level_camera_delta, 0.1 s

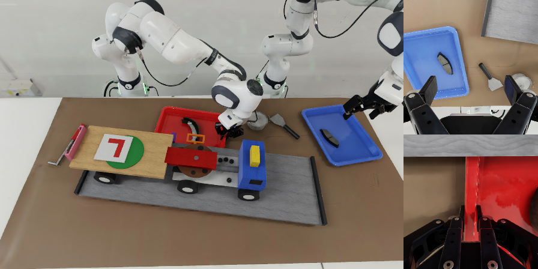R 132 885 622, -21 98 5, -97 -21 11, 18. L 543 585 504, -1 99 10, -100 -1 -4, 88. Camera 907, 3 81 58, 100 -3 0

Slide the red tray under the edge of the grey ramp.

R532500496498498499482
